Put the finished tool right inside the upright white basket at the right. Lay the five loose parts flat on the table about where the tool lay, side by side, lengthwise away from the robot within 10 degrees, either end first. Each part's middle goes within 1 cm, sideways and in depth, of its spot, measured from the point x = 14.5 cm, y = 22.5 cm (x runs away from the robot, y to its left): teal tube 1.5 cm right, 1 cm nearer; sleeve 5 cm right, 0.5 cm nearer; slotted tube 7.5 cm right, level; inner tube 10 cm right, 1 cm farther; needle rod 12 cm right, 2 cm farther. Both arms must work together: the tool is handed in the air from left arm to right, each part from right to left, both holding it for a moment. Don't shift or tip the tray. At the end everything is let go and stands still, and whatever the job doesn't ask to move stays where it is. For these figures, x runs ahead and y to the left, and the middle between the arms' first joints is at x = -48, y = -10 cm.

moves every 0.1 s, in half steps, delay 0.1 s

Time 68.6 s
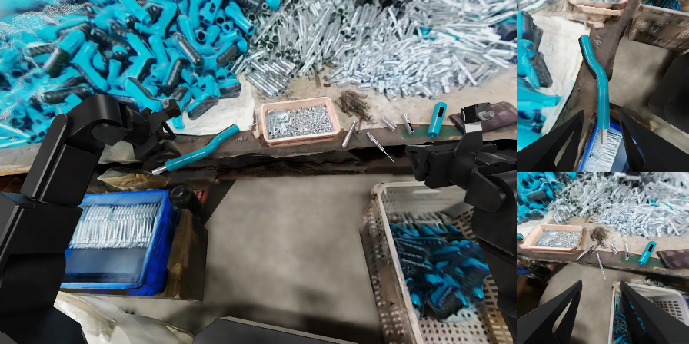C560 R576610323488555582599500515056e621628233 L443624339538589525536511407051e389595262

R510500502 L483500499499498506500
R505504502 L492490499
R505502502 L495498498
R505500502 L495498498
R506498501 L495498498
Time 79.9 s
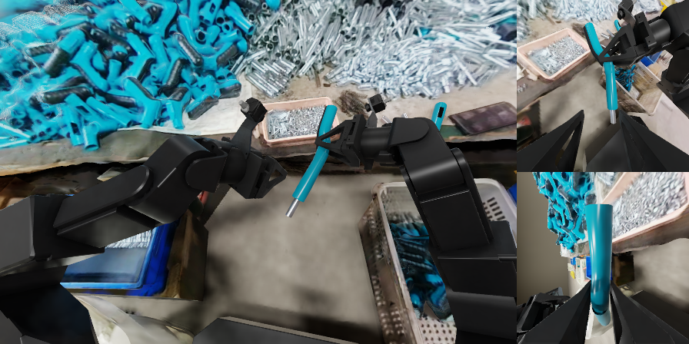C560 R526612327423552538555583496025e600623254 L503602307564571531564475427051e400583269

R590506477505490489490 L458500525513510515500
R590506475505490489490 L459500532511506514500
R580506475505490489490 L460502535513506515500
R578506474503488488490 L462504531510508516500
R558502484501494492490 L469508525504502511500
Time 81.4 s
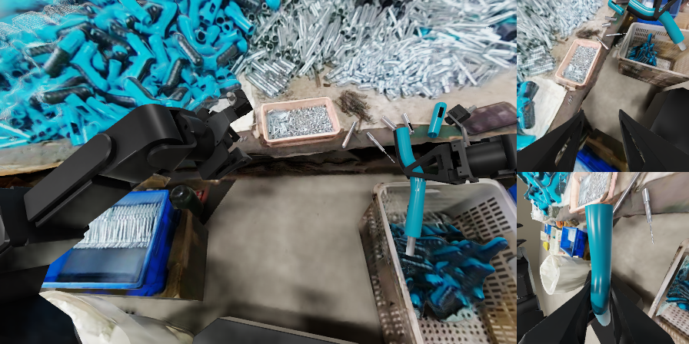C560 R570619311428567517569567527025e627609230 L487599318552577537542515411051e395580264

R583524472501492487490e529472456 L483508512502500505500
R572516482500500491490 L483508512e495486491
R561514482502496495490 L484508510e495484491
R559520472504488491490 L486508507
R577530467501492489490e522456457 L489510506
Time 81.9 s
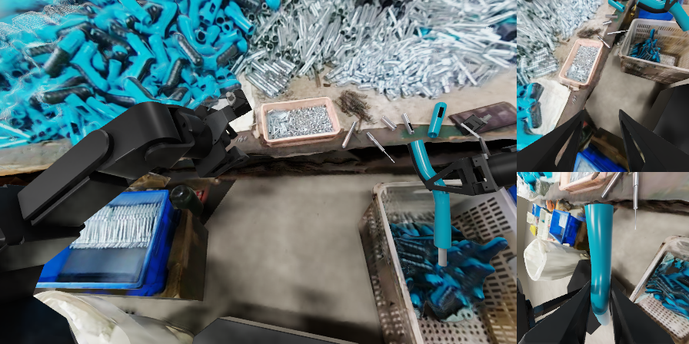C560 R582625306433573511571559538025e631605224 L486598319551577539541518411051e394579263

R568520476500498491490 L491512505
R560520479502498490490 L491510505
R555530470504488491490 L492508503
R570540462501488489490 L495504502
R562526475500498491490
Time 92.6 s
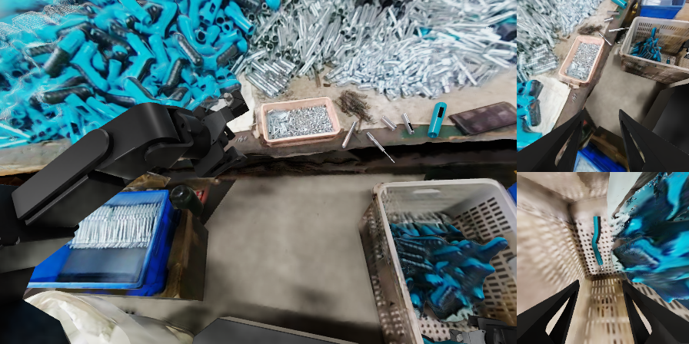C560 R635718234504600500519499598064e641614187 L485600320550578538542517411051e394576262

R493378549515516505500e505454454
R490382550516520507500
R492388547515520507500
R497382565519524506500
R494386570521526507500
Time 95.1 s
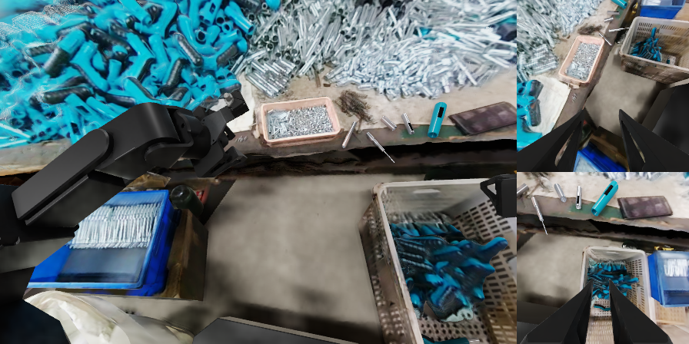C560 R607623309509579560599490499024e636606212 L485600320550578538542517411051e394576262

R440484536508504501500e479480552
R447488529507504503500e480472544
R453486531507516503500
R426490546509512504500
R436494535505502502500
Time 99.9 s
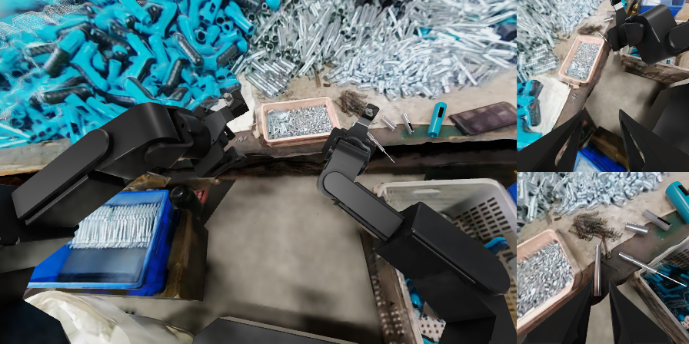C560 R552637348533562572585514449024e582618265 L485600320550578538542517411051e394576262

R494532499496498505500
R498522499
R501520498
R499520497
R500520496
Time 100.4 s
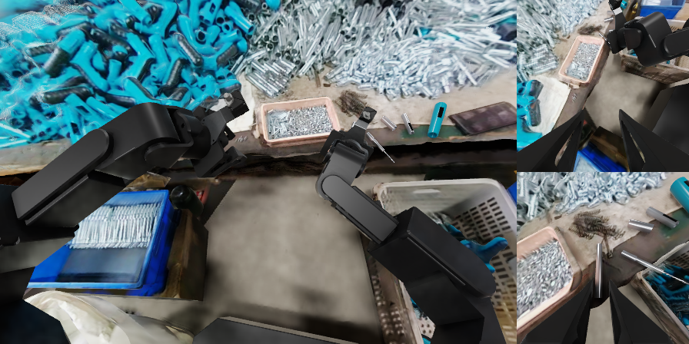C560 R551639349531562572585515450024e581622264 L485600320550578538542517411051e394576262

R500520496496500500495
R500520496496500500495
R500520496
R499520497
R499518497
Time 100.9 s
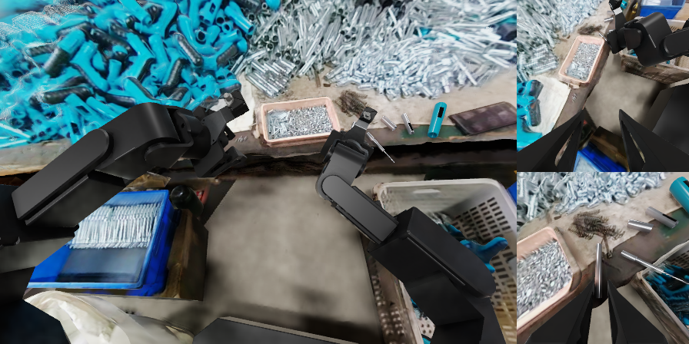C560 R551639349531562572585515450020e581623264 L485600320550578538542517411051e394576262

R501516498
R502516496
R502516496
R501516498
R501516498
R502516496497500501480
R502516496497500501480
R499514497496500500491
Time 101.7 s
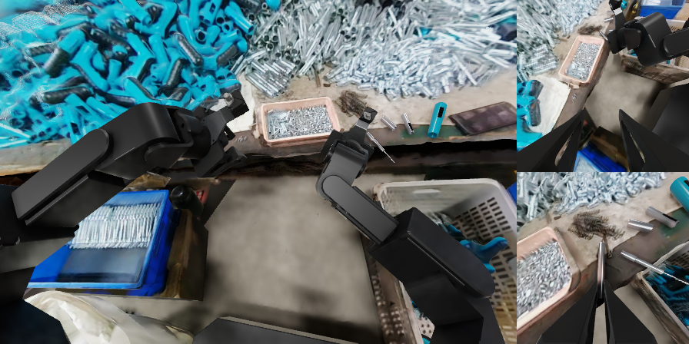C560 R551639349531562572585516450009e581623264 L485600320550578538542517411051e394576262

R500514496496500500491
R500514496496502500491
R499494497 L501498503
R499472497 L503498503500502500500
R498444499e501464507 L506500505500504500500
R499414502503498497491e504448506 L507500508500504500500
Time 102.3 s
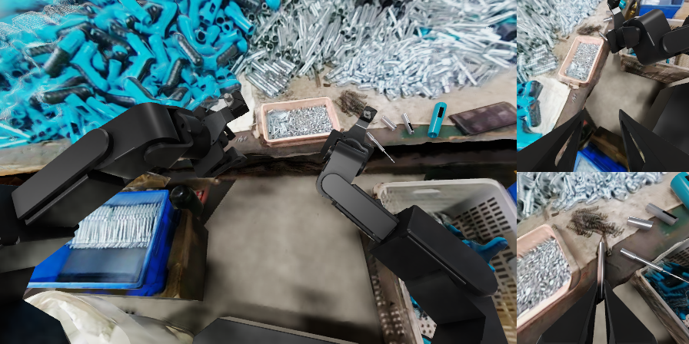C560 R551638347531567568585513449010e581619265 L485600320550578538541517410051e394576262

R501402507509498500491 L507500508499504502500
R499380508514492493491 L511502509499506502500
R494384504515484487491 L517502510499508502500
R498404499512484488491 L518504508499506502500
R496430494513480486491 L521504512499508502500
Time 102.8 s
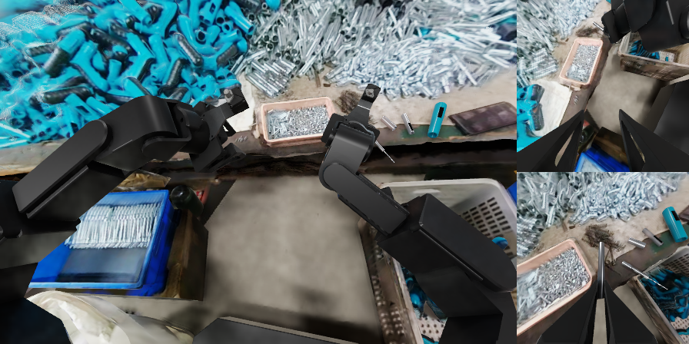C560 R548622348528563572589510456010e582611266 L485599322551578536537518409051e396576263

R490446493518474480491 L523506513499512502500
R483462488518468480491 L525506518497512501500
R482472487516468479491e541492483 L525510518497512503500
R484480486514470480491e541492481 L526512521497512503500
R486470487515468476491 L527512519497514503500
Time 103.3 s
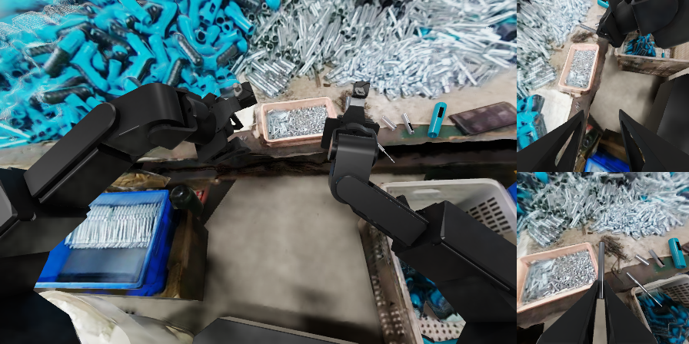C560 R544618347518551584598496481010e589610263 L489598325553579531525520405051e400575267

R484468486515468481491 L526512521497514503500
R485478484513470482491 L526512521497512503500
R485478484514470480491 L526510521497512503489
R483476484514470480491 L527512519497514503489
R485476484514470480491 L526512521496512500494
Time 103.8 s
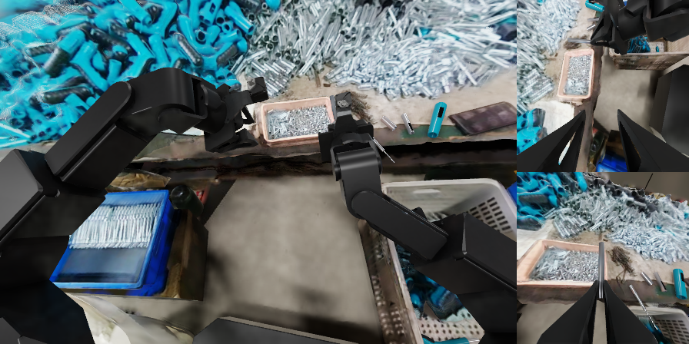C560 R538616345502541591597478508010e596611259 L493599328555580524512521403040e407574271

R487476485514470480491 L526512521496512500500
R487478485514470480491 L524512520497512503500
R487474485515470481491 L527510519497512503500
R487472485515470481491 L528510520497512501500
R487470485514470480491 L527512519497512501500
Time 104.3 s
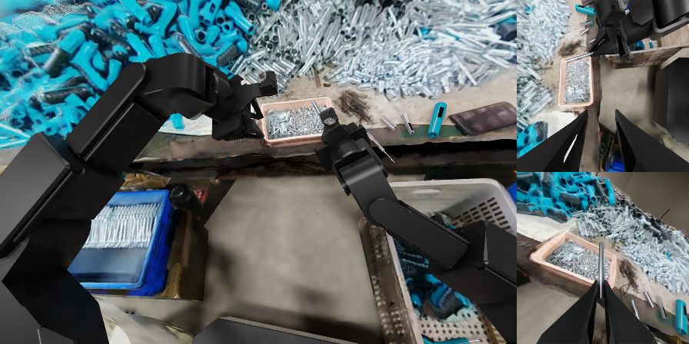C560 R532617343482535592585459532010e602610255 L497599332556581517500521402040e415574275

R489464486515472481491e525476483 L527516519495512502500
R490456489518472480491e523474484 L528516520495512502500
R492460490518472480491 L533522519497510503500
R495458491518474480491 L534530518497508503500
R500458496518474480491 L532536512497506503500
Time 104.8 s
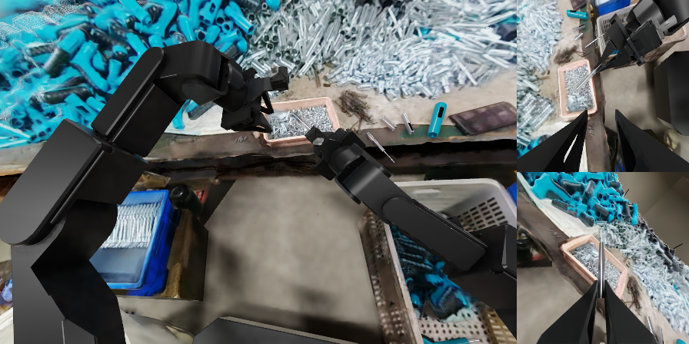C560 R525616339461532586564442550010e606607253 L502600335556582510488520403040e424574279

R501464498516474479491 L531538510497504501500
R504468502517476477491 L527538503
R502464501516476479491 L528534502497504501500
R501464498516476479491 L529528500497506501500e524510509
R500464500518476480491 L531526499
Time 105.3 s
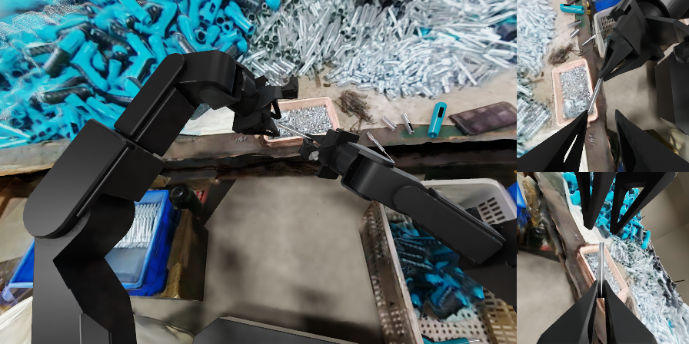C560 R519616337444533576536428558010e607599252 L506606337556583509486520403040e429577282

R500466500515476481491 L522530499
R502468501515480481491 L518532499
R501464503513486486491e499474497 L517528497
R497466501511486490491e496478498 L520524496
R489464499512484492491 L521522497
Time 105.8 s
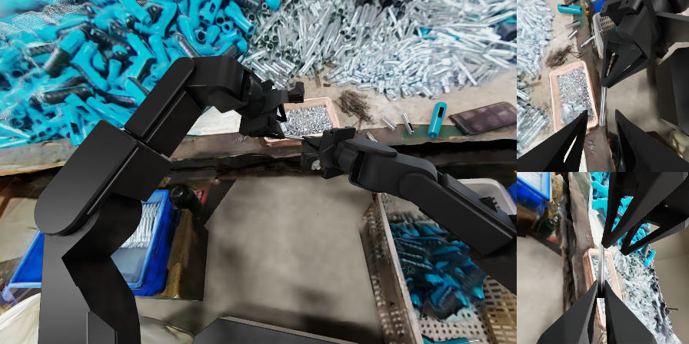C560 R518616336436537567515420558010e607594252 L507610338555583509486520403040e431578282

R489466499510490493491 L522524495
R495460502510498498491 L523524493
R496468498507498499491 L520520494498504499500
R496472498505498498491 L518516495
R496472498507498499491 L518512495
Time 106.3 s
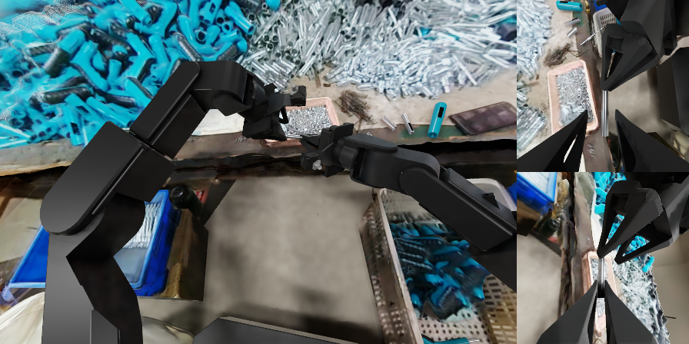C560 R517615336434537565511419557010e606593252 L509612338555583509486520403040e431579283

R496470498507498499491 L518510495
R497478497 L516510494
R497488497 L516510494
R497496497 L516510494
L512508497
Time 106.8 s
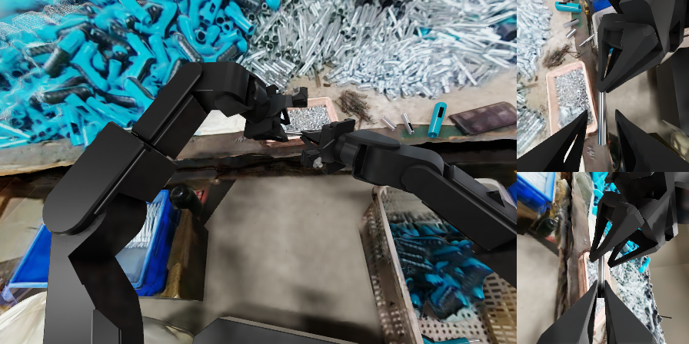C560 R517612336434536566510417555010e606591252 L510613338555583508485519403040e432579283

L505504498
hold
hold
hold
hold
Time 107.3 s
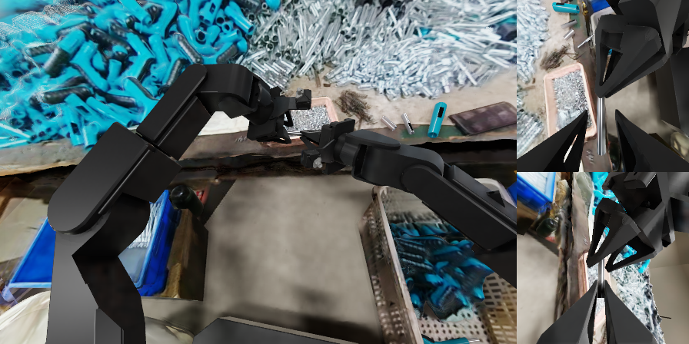C560 R517612336434536566510417555010e606591252 L511613337555583507484519403040e433580284

hold
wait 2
L500500500500500500460
L500500500500500500460
L500500500500500500476
L500500500499500502490
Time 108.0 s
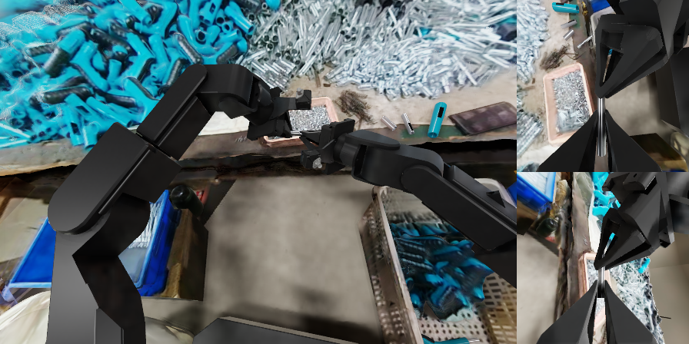C560 R517611336434536566510417555010e606591252 L511614337555583507484519403010e433580284

L500500500499500502491
L499500502500500500491
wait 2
R502500501500500500520
R502500501500500500520
R501500503500500500516
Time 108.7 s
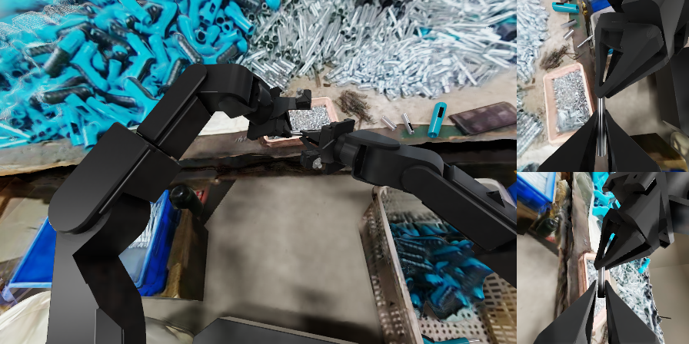C560 R517611336434536566510417555026e606591252 L511613338555583507485519403010e433580284

hold
hold
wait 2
R510494492
R520490480
R545482470496506505500 L482496501
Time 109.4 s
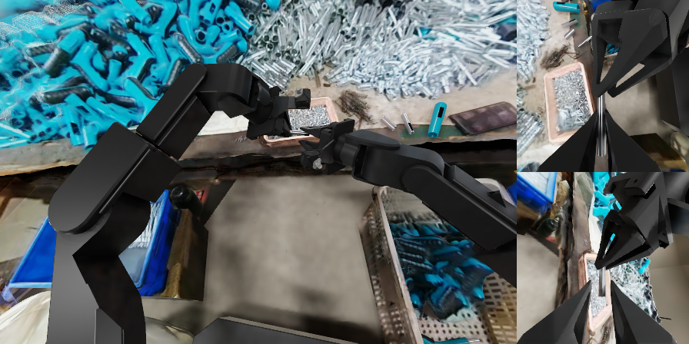C560 R518611334434536566509417555028e608591251 L511613338555583507485519403010e432580283

R563478463492510507500 L463490505500498500491
R544480472497506507500 L466490507
R532486488493508510500 L450496517498480499491
R529500500483514514500 L447496520496466498491
R542504508482520516500 L448502514498464499491
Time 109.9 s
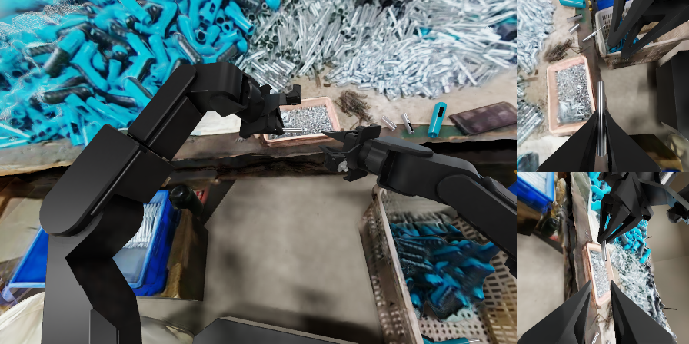C560 R528609330438539568519423561028e614591245 L504613341555583512497517401010e428580282

R551506514481522518500 L458504510498466499491
R550516516478522519500 L467508505498468499491
R553520520479524517500e513530491 L469510506496466498491
R556518521479524517500e514530489 L463512505496466500491
R554514520478524519500 L464514508496466500491e464518488
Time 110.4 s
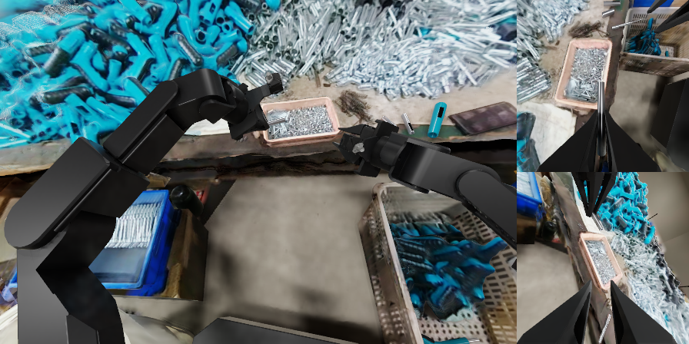C560 R537611333445543571539438568028e617593243 L496614345550582528532513406010e417582279

R556514521479524517500 L465514508496464498491e467522490
R555514519481524518500 L469514506495464496491
R557518519479526517500 L466508507497466497491
R555520519479524517500 L467504509497466497491
R553516518478522519500 L465508508495464498491
